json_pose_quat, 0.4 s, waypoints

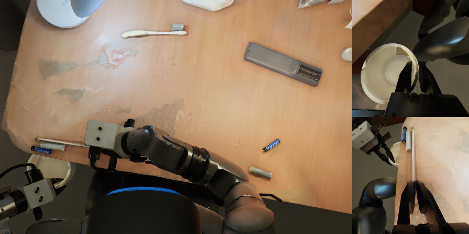R 132 105 20, -8 65 -75, 96 -15 -23, 6. L 44 211 -64, 24 -64 -73, -93 -36 0, 12. Camera 151 3 852, 5 -7 -100, -1 -100 7
{"right": {"position": [0.132, 0.105, 0.020], "rotation": [0.301, -0.736, -0.579, -0.181], "gripper": 0.006}, "left": {"position": [0.044, 0.211, -0.064], "rotation": [0.210, 0.765, -0.528, 0.304], "gripper": 0.012}}

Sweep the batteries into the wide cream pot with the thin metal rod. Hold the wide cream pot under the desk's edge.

{"right": {"position": [0.130, 0.105, 0.019], "rotation": [0.302, -0.735, -0.580, -0.177], "gripper": 0.000}, "left": {"rotation": [0.208, 0.765, -0.528, 0.305], "gripper": 0.000}}
